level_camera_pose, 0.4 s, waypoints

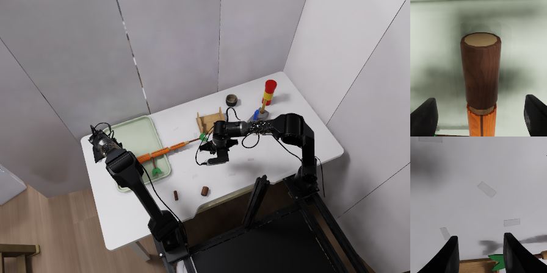R 49 1148 639, -3 99 14, -98 0 -20, 33. L -376 1221 637, 23 97 8, -36 1 93, 66. Camera 1292, 0 85 53, 100 1 0
R512787410497599514402500480033 L406805409523597508464501593066

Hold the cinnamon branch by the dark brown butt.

R513786410497599516402500480032 L406805409523597508464501593065
